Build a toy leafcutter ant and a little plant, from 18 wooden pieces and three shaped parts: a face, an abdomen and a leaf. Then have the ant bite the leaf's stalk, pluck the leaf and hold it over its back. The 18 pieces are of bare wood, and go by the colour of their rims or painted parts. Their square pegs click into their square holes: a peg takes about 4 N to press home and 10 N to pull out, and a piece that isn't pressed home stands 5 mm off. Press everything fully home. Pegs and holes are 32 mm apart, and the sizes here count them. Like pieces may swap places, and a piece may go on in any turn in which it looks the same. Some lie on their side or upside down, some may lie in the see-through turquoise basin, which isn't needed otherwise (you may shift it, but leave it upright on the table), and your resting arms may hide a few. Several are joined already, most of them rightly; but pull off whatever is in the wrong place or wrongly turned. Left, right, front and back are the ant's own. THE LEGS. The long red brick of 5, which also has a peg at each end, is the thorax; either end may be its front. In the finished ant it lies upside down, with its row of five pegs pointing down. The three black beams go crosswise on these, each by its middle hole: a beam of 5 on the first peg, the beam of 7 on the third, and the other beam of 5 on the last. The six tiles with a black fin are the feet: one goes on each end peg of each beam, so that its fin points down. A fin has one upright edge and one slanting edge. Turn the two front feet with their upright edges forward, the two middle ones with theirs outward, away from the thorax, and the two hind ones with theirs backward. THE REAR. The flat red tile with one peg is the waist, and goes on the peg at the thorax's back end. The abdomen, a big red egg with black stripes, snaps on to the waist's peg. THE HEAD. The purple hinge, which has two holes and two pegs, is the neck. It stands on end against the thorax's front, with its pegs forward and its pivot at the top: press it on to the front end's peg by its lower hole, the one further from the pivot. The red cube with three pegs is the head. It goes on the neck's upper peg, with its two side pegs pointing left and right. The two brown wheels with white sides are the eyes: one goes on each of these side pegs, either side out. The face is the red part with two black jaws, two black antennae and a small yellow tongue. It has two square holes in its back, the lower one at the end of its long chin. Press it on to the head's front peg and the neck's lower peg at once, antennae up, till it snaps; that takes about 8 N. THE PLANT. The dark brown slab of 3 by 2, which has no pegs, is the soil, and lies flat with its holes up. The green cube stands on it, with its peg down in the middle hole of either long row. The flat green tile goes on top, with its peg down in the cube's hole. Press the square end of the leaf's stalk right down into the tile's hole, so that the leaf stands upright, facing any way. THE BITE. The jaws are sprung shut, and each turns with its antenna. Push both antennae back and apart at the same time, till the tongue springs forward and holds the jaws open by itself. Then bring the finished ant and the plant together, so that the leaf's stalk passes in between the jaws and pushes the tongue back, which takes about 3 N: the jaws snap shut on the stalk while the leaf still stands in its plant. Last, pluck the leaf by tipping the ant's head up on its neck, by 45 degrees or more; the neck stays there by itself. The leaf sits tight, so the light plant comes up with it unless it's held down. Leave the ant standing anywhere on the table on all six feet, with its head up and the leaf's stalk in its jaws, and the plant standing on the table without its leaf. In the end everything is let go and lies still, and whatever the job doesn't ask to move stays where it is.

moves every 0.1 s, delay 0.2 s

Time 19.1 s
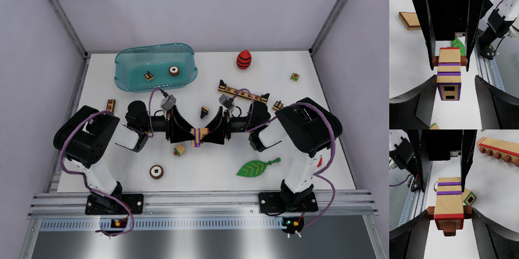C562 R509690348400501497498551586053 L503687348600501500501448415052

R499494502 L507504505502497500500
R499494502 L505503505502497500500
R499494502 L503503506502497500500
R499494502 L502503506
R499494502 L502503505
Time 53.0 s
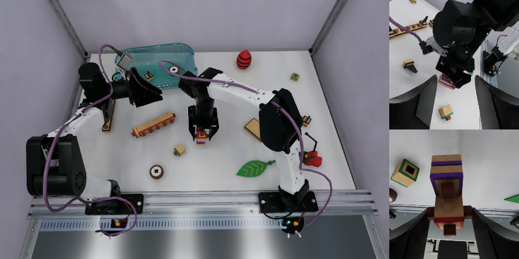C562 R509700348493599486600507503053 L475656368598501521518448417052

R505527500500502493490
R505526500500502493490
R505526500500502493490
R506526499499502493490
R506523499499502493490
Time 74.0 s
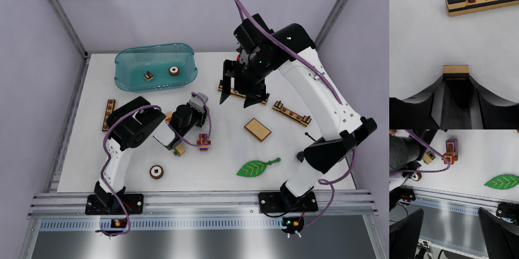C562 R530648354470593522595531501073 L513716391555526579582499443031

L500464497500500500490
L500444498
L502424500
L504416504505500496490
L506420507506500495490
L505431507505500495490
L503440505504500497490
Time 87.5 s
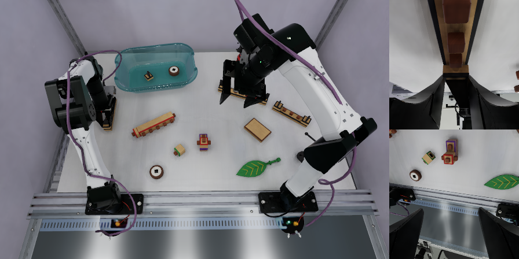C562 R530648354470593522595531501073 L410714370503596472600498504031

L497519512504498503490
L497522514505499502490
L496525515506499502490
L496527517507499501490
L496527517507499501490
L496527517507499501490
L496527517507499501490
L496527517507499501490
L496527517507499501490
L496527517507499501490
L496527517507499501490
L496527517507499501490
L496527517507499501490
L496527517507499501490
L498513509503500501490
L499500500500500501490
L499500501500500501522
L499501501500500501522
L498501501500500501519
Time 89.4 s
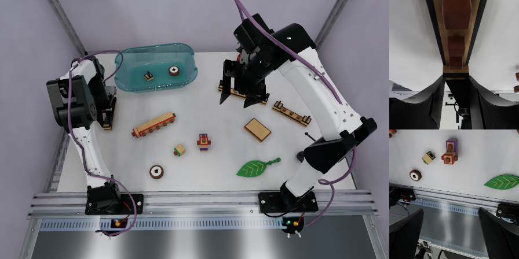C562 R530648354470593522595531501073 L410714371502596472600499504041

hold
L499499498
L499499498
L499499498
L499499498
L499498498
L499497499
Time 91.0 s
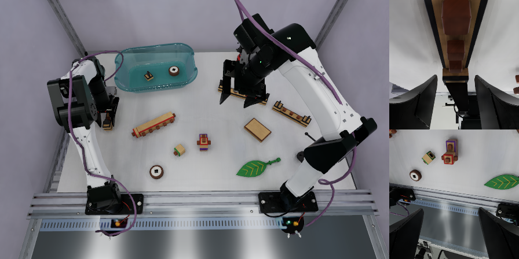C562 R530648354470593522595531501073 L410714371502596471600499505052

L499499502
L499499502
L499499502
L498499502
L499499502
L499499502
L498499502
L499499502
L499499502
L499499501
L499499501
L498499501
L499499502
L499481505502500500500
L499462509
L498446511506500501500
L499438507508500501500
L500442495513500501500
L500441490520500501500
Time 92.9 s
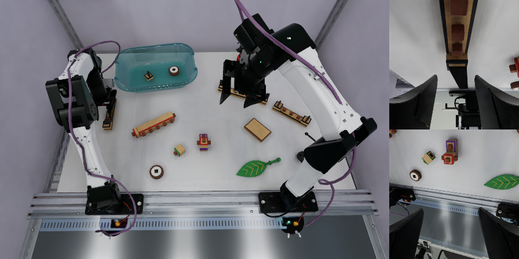C562 R530648354470593522595531501073 L409704376501597476600500505052

L500447489526500501500
L500458489529500500500
L499474493529500500500
L497485496528501500500
L496496502528502501500
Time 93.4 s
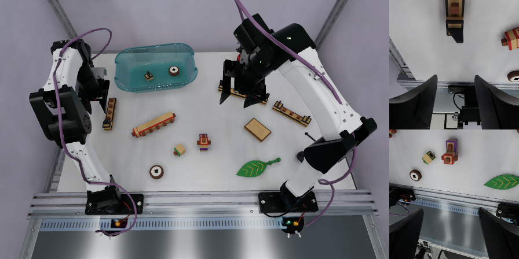C562 R530648354470593522595531501073 L411686367499600500600501506052

L497503506529503501500
L496513512523503501500
L495518518517503501500
L494519523513503501500
L495519520510503500500
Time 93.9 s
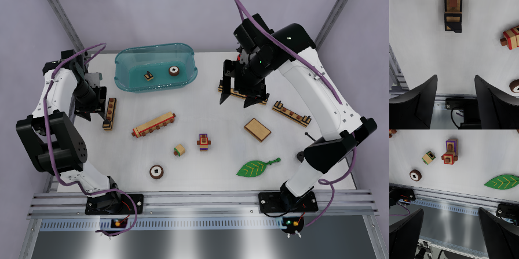C562 R530648354470593522595531501073 L412689364498598519600501506052

L496517516507503500500
L496516514506502500500
L496515512505502500500
L497515510505502499500
L497514509504502499500
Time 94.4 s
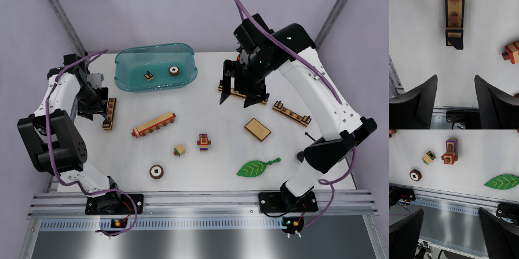C562 R530648354470593522595531501073 L411693367497597522600501506052

L497514509504502499500
L497512508504502500500
L497509507504502500500
L497506506504502500500
L497505507504502500500
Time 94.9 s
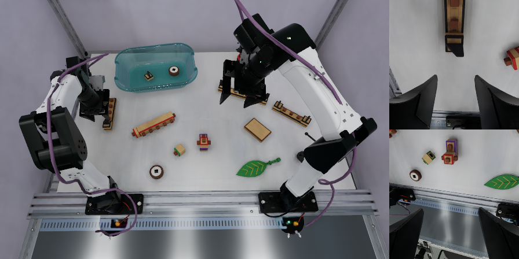C562 R530648354470593522595531501073 L411697368498598522600501506052

L497505506504502500500
L497505506504502500500
L497505506504502500500
L497505506504502500500
L497505506504502500500
L497504505504502499500
L498503505504502499500
L498503504503501499500
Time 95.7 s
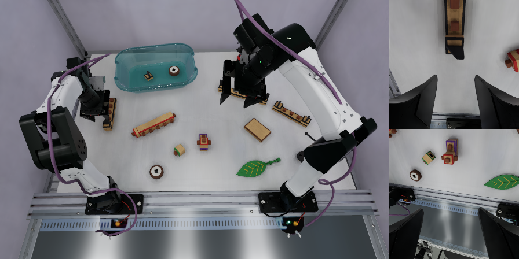C562 R530648354470593522595531501073 L411697368498597523600501505052

L498502504503501500500
L498502504503501500500
L498502504503501500500
L498502504503501500500
L498502503503501500500
L498502503
L498501503
L498499504
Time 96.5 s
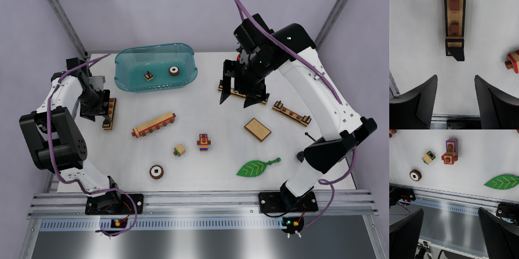C562 R530648354470593522595531501073 L411698369498597524600501505052

L498499503
L498499503
L498499503
L498499503
L498499503
L498499503
L498499502
L499500502
L499514505
L498527507
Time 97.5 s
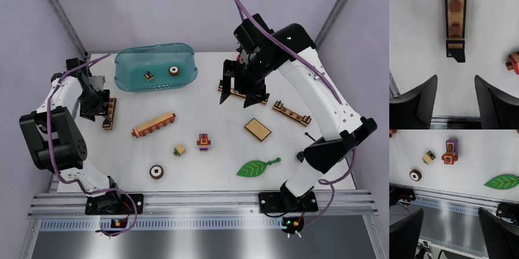C562 R530648354470593522595531501073 L411698369498597524600501505052

L498536509
L498533510
L497526512503501500500
L497519513504501500500
L497517512504501500500
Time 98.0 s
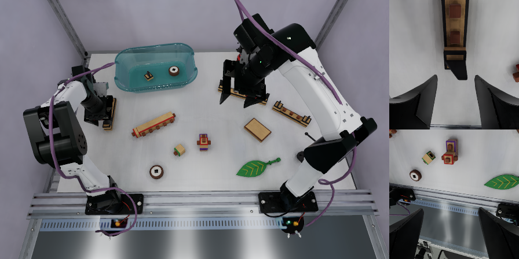C562 R530648354470593522595531501073 L410709370498597523600500505052

L498516509503501500500
L498514507
L498512506
L499509506
L499509505
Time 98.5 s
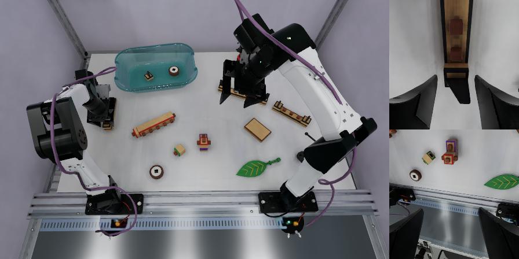C562 R530648354470593522595531501073 L410714372498597525600501504052

L499510504
L499510503
L500508502
L499505502
L499503502
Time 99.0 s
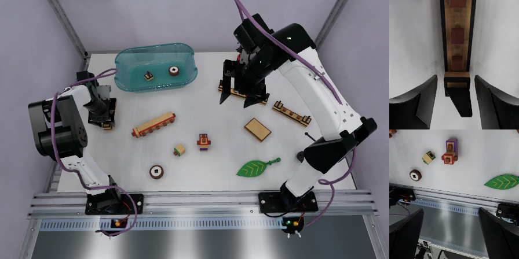C562 R530648354470593522595531501073 L410717373498597525600501504052

L499502502
L500502501
L500503501
L500503501
L500503501
L500503501
L500503500
L500502500
hold
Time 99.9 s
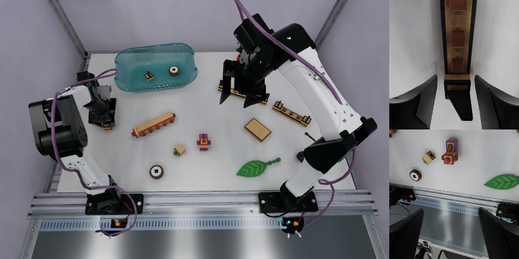C562 R530648354470593522595531501073 L410717373498597526600501504052

hold
hold
L500501500501500500466
L500501500501500500466
L499501500500500500475
L499500500500500500488
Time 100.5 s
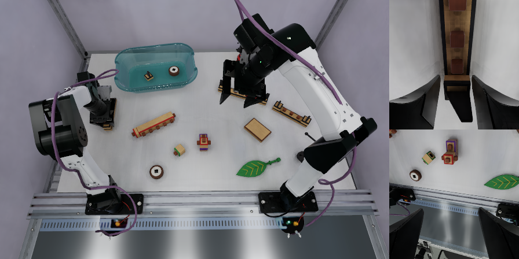C562 R530648354470593522595531501073 L410718373498597526600501504031

L499500500500500500488
L499500500500500500488
L499478503502500501490
L498457506504500501490
L496445501504504501490
L494436499504508502490
L491448495504514502490
L490466489501519502490
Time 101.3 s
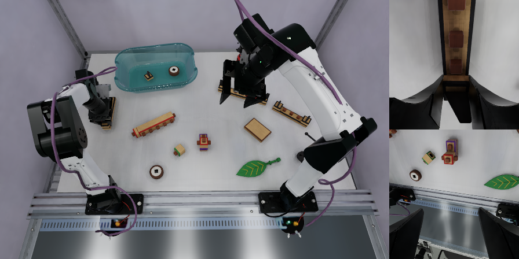C562 R530648354470593522595531501073 L409708373499596527600501500031

L491483484499523501490
L491490484499525501490
L493492485501526501490
L494493485502526501490
L496504483501526500490
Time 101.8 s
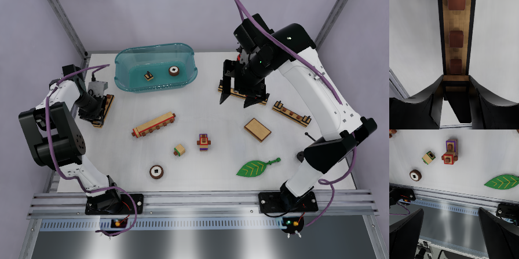C562 R530648354470593522595531501073 L405705368504597524598501479031

L497512484500526499490
L499511489500520499490
L500512497502514499490
L500512503503508499490
L501515504503505499490
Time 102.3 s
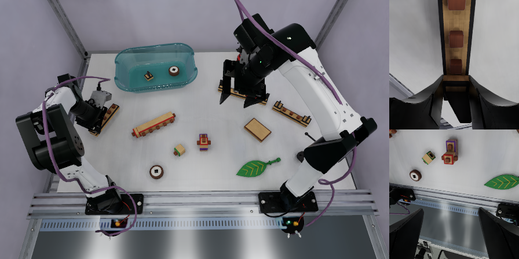C562 R530648354470593522595531501073 L403709362510597520590500455031

L501515503502502499490
L501513503
L501510504
L501508504
L501508504
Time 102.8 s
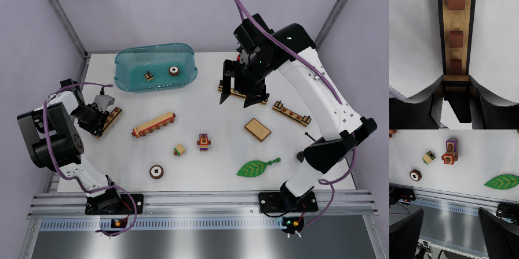C562 R530648354470593522595531501073 L403715362511597521588500452031

L501509503
L501507502
L502504501
L502502501
L502501500
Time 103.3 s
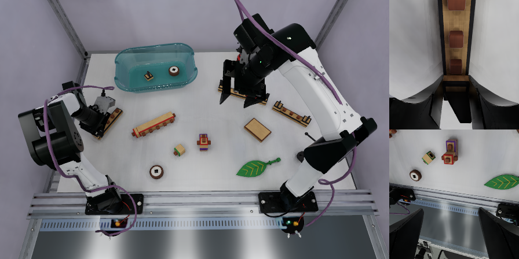C562 R530648354470593522595531501073 L403717363511597522588501452031

L502501500
L502501499
L502501499
L502501499
L502501499
L502501499
L502501499
L502501499
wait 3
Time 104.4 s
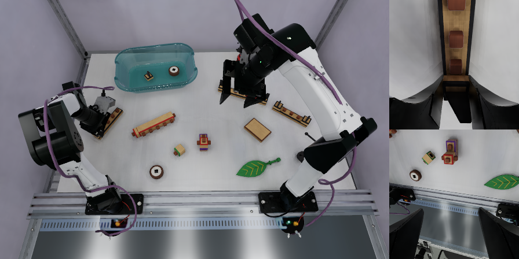C562 R530648354470593522595531501073 L403718363511597523588501452031

L501500499499501499522
L501500499499501499522
L501501499499500499519
hold
L499498500
L499498500
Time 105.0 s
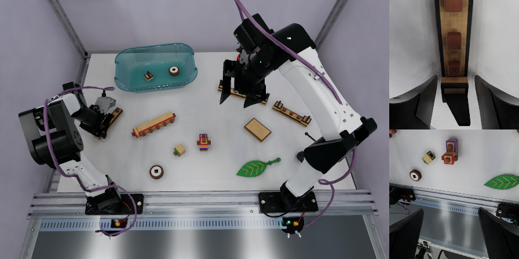C562 R530648354470593522595531501073 L404718363513597522588500452052

L499498500
L496476499502500501500
L493453499504500502500
L491432497504500503500
L490415500506500504500
L494418512504494506484
L499431518500488506484
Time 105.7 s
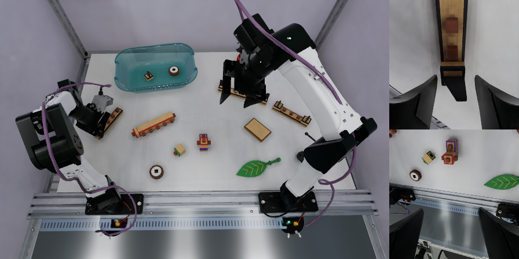C562 R530648354470593522595531501073 L402706363512596524588502452052

L504454527497482507478
L507470533496478507489
L506485526496479507492
L505488528498477507500
L505485533502476509500
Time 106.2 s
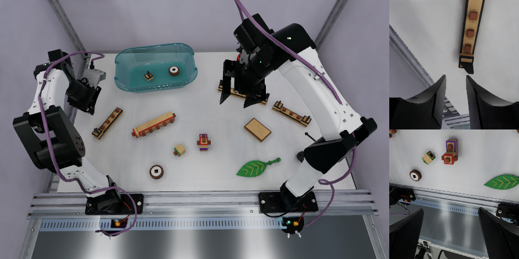C562 R530648354470593522595531501073 L404690375503597525593507465027

L505483535504477509500
L509483539506477509500
L511482539508476509500
L509482536508478508500
L513483537510478508500
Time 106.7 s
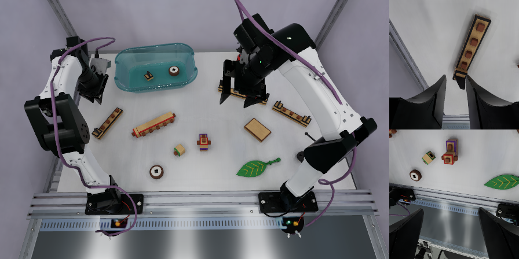C562 R530648354470593522595531501073 L409688388491596526598513485027

L515484537511477507500
L513485534511478507500
L517487537513478507500
L519489538514477506500
L516488537515479506500
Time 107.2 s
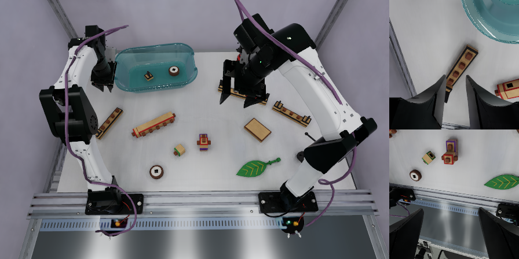C562 R530648354470593522595531501073 L416688398483594530599517502027

L520490540517479505500
L522490540519479505500
L520488540519479505500
L524489542521479504500
L525488543522479503500
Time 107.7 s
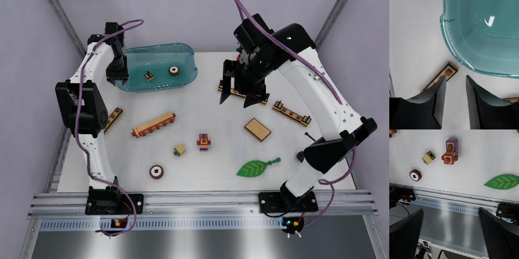C562 R530648354470593522595531501073 L426691408474590534596519521027

L522488539521480503500
L525487539523480502500
L528487539524480501500
L525485537523481501500
L529486538524481500500
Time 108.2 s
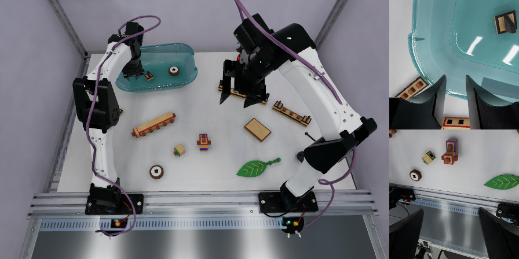C562 R530648354470593522595531501073 L439695419467584542590515541027

L528487535523481500500
L525487532523482499500
L516485526519485500500
L507488524517488501500
L499489524515489502500
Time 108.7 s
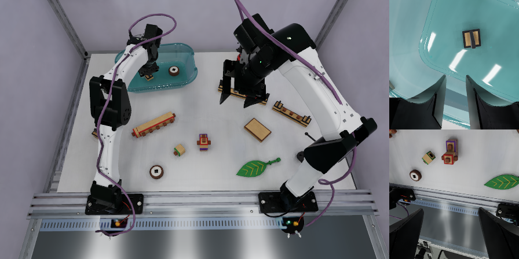C562 R530648354470593522595531501073 L450698426464579549585507552027

L498492524514491502500
L497494522512492502500
L498492520512492502500
L497490519512493502500
L497489519512493502500
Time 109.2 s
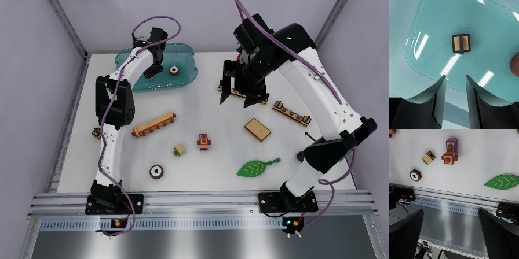C562 R530648354470593522595531501073 L451703429462578550583504556027

L497489518511493503500
L497493516510493503500
L496493514509493503500
L497488514509494503500
L496483513510494503500
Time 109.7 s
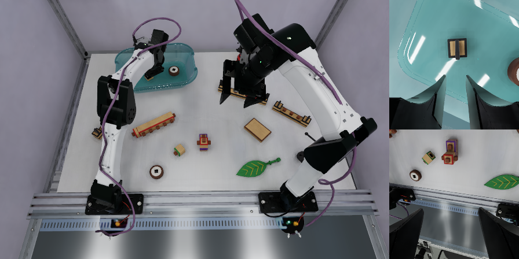C562 R530648354470593522595531501073 L452706431461577551581502558027

L496482513510495503500
L496481513510495503500
L496482512509495503500
L496483510508495503500
L496483510508495503500
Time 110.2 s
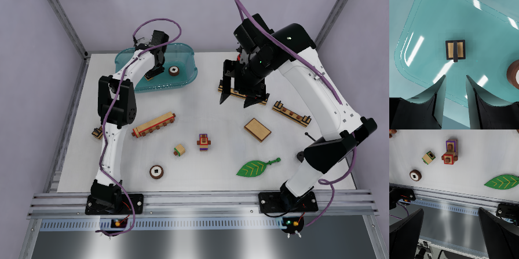C562 R530648354470593522595531501073 L452706432462576552581501558027

L496483510508495503500
L496483510508495503500
L496483510508495503500
L496483510508495503500
L496483510508495503500
L496485509507496502500
L497489507505497502500
L499493504503498501500
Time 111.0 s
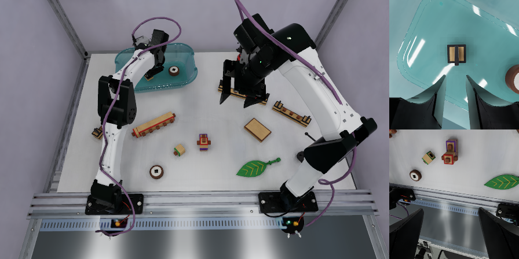C562 R530648354470593522595531501073 L450703433458573554579500561027

L499493503503499501500
L500495502
L500496502
L499496501
L500497500
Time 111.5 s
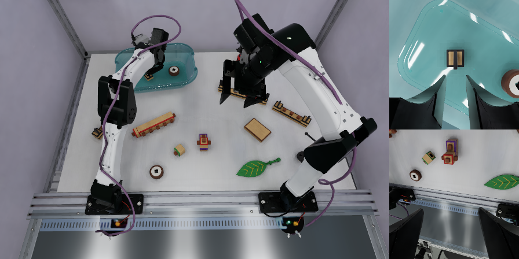C562 R530648354470593522595531501073 L450702434457572555579499562027

L500497500
L500497500
L500497500
L500497500
L500497500
L500498499
L500498499
L498506502
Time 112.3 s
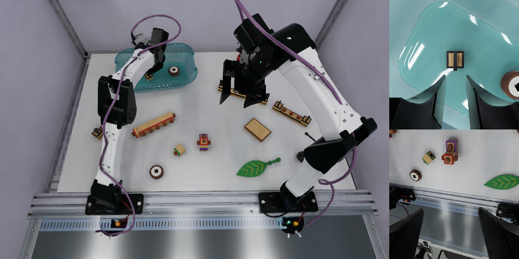C562 R530648354470593522595531501073 L450702435457571556578499562027

L496512505
L494517506
L494520505
L494524503497500501500
L492524501496500501500
